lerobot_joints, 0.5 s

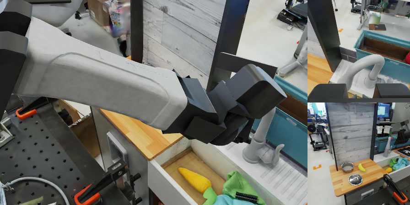R joints -24 147 114 -8 -37 -30, 604 -181 176, 80 29 -52, 37 -93 5, 11. Camera 238 -378 626, 43 56 -71, 79 -61 0
{"j1.pos": -24.3, "j2.pos": 147.4, "j3.pos": 114.4, "j4.pos": -7.8, "j5.pos": -36.8, "j6.pos": -30.4, "grip.pos": 14}

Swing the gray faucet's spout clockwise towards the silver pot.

{"j1.pos": -17.4, "j2.pos": 148.4, "j3.pos": 110.5, "j4.pos": 1.6, "j5.pos": -22.6, "j6.pos": -15.6, "grip.pos": 16}
